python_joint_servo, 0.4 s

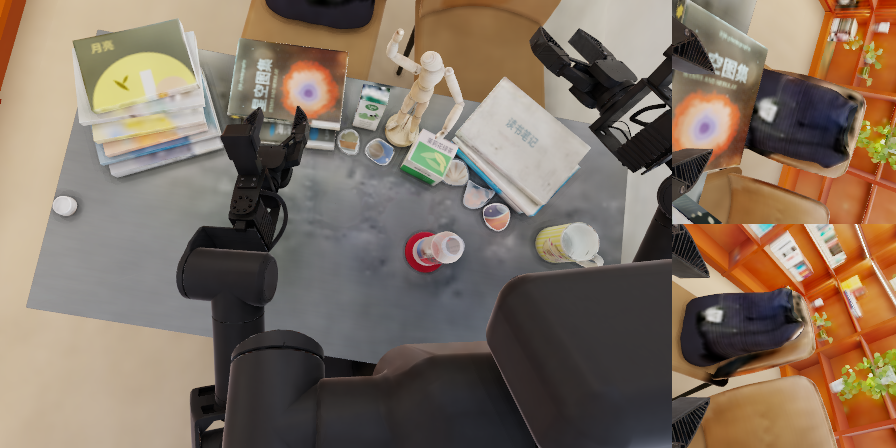R joints -1 -17 -15 -129 -56 60 -7, 541 -211 251, 87 38 -32, 24 -89 -40, 100. L joints 26 12 12 -139 31 46 3, 434 253 146, 89 -13 -43, -5 -98 21, 70. Camera 136 190 883, 12 -5 -99, -1 -100 5
right.servo_j([-0.016, -0.302, -0.264, -2.246, -0.985, 1.041, -0.122])
right.gripper.move(0.100)
left.servo_j([0.452, 0.207, 0.203, -2.429, 0.540, 0.805, 0.051])
left.gripper.move(0.070)

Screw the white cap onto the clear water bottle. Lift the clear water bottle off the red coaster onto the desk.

right.servo_j([-0.112, -0.313, -0.251, -2.003, -1.074, 0.851, 0.103])
left.servo_j([0.518, 0.251, 0.363, -2.395, 0.819, 0.892, 0.108])
